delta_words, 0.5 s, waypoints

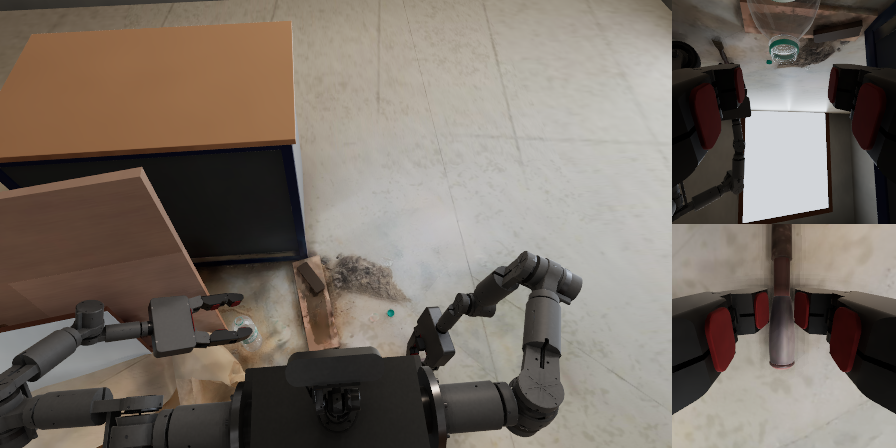R 288 1593 364, -19 97 -17, -16 14 98, 34. L -330 1318 457, 81 51 30, -32 -5 94, 106. Camera 1619, -1 85 53, 100 1 0

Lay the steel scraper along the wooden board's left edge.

R right 1 down 5 near 1 tipaway 0 close 33 L right 0 tipaway 0
